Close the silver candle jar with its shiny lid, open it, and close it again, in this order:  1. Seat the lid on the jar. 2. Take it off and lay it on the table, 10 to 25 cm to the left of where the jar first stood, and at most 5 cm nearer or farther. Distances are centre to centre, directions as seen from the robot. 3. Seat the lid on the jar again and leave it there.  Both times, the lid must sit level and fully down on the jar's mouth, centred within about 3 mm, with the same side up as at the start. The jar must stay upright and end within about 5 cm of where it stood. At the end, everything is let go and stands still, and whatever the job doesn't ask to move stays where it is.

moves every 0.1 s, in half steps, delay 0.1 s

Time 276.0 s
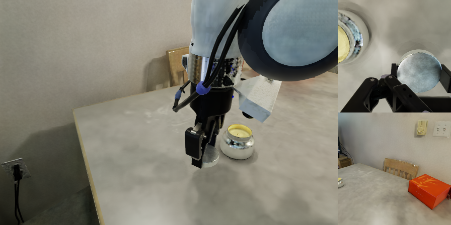C530 R516577331500600499445499416062e607445294

R476544510
R479540511
R479536511
R481534512
R481534512
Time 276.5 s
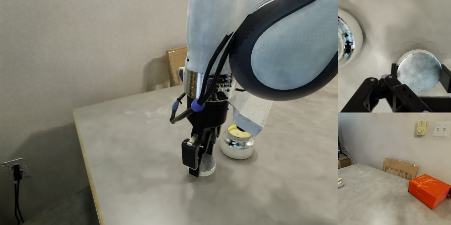C530 R515583331500600499445499416062e604449295

R481530512
R481530512
R483530511
R483526511
R484522513
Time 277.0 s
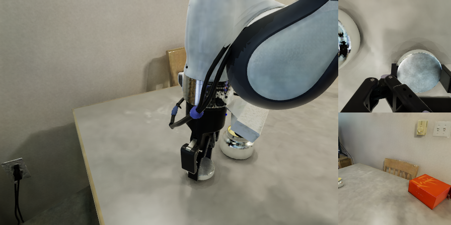C530 R515586331500600499445499416062e603450295

R484520513
R484516513
R484516513
R486516512
R487516509
